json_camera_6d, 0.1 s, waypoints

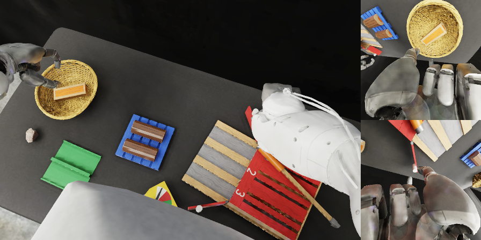R 216 -23 792, 0 35 94, -57 77 -29, 30, tips -45 -77 195, -43 -117 194, -21 -78 98, -2 -81 93, 17 -87 81. L -337 -121 803, 24 36 90, -19 -89 41, 46, tips -49 72 198, -47 126 196, -19 78 100, 0 81 94, 19 84 83. Camera 842, 0 -36 -93
{"right": {"position": [0.216, -0.023, 0.792], "rotation": [0.820, 0.534, -0.204, -0.572, 0.768, -0.289], "gripper": 0.030, "thumb": [-0.045, -0.077, 0.195], "index": [-0.043, -0.117, 0.194], "middle": [-0.021, -0.078, 0.098], "ring": [-0.002, -0.081, 0.093], "little": [0.017, -0.087, 0.081]}, "left": {"position": [-0.337, -0.121, 0.803], "rotation": [-0.952, 0.269, 0.147, -0.189, -0.892, 0.410], "gripper": 0.046, "thumb": [-0.049, 0.072, 0.198], "index": [-0.047, 0.126, 0.196], "middle": [-0.019, 0.078, 0.100], "ring": [0.000, 0.081, 0.094], "little": [0.019, 0.084, 0.083]}}

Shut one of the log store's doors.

{"right": {"position": [0.216, -0.017, 0.808], "rotation": [0.822, 0.532, -0.204, -0.570, 0.767, -0.296], "gripper": 0.030, "thumb": [-0.045, -0.077, 0.195], "index": [-0.043, -0.117, 0.194], "middle": [-0.021, -0.078, 0.098], "ring": [-0.002, -0.081, 0.093], "little": [0.017, -0.087, 0.081]}, "left": {"position": [-0.337, -0.120, 0.804], "rotation": [-0.950, 0.273, 0.153, -0.192, -0.894, 0.405], "gripper": 0.048, "thumb": [-0.049, 0.073, 0.197], "index": [-0.047, 0.126, 0.196], "middle": [-0.019, 0.078, 0.100], "ring": [0.000, 0.081, 0.094], "little": [0.019, 0.084, 0.083]}}
